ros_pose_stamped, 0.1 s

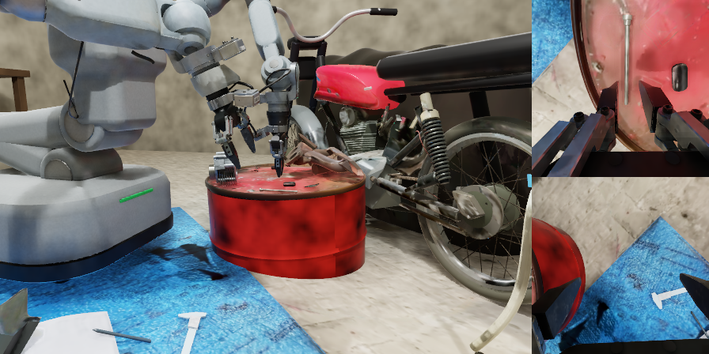R 451 -177 148, 35 19 -92, 0 -98 -21, 101. L 439 151 62, 1 8 -100, -1 100 8, 21. Camera 723 -948 267, -28 94 -19, 96 29 0
right_pose: {position: {x: 0.4509, y: -0.1769, z: 0.1479}, orientation: {x: -0.979, y: 0.017, z: -0.174, w: 0.102}}
right_gripper: {position: 0.1010}
left_pose: {position: {x: 0.4391, y: 0.1510, z: 0.0620}, orientation: {x: -0.006, y: 0.999, z: 0.038, w: 0.004}}
left_gripper: {position: 0.0212}

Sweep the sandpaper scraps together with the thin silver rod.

right_pose: {position: {x: 0.4510, y: -0.1768, z: 0.1482}, orientation: {x: -0.979, y: 0.017, z: -0.175, w: 0.103}}
right_gripper: {position: 0.1014}
left_pose: {position: {x: 0.4392, y: 0.1515, z: 0.0551}, orientation: {x: -0.006, y: 0.999, z: 0.040, w: 0.005}}
left_gripper: {position: 0.0208}
